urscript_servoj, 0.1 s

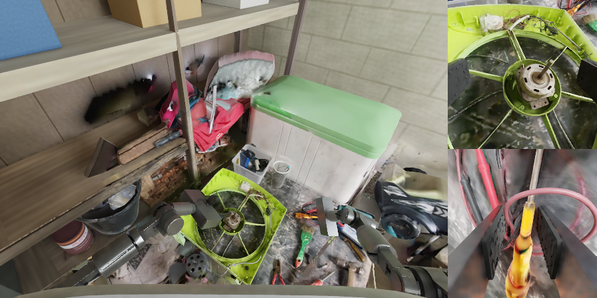R joints 133 -76 -90 -14 25 30 64, 644 -478 22, 50 -3 -86, -86 -3 -50, 25. L joints -102 -96 135 -77 -13 40 12, 576 9 213, 46 -62 -64, -80 -60 0, 94. Torso joints 200. Base. Camera 58 2 1023, 74 0 -67, 0 -100 1
servoj([2.3241, -1.3303, -1.5792, -0.2492, 0.4278, 0.5196, 1.1128]) # right
rq_move(186) # right
servoj([-1.7789, -1.6796, 2.3605, -1.3483, -0.2325, 0.7022, 0.2067]) # left
rq_move(0) # left
set_torso([0.200])
set_base([0.000, 0.000, 0.0000])

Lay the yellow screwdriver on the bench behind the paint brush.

rq_move(191) # right
set_base([0.000, 0.000, -0.0001])
